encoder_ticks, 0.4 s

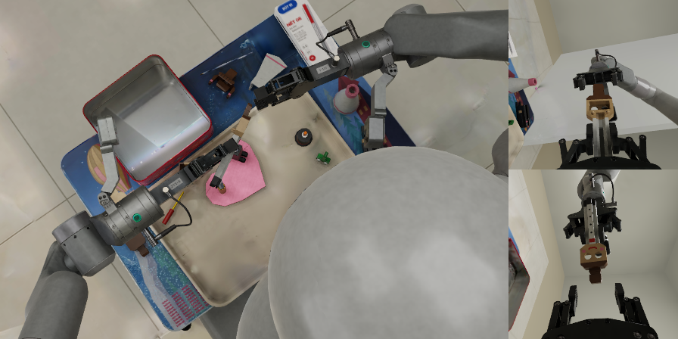R joints 20 58 -68 -85 -68 -33 -51, 313 -96 290, 22 98 0, 0 0 100, 47. L joints -26 49 72 -88 -103 33 -42, 281 -2 289, 0 -100 -5, -13 -5 99, 20. Camera 107 74 1241, 13 -9 -99, -59 -81 0
2281,2714,1270,1080,1272,1674,1464,47,1750,2601,2866,1044,877,2425,1569,20

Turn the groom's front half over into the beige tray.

2281,2714,1270,1080,1272,1674,1464,48,1813,2687,2878,901,987,2271,1613,14
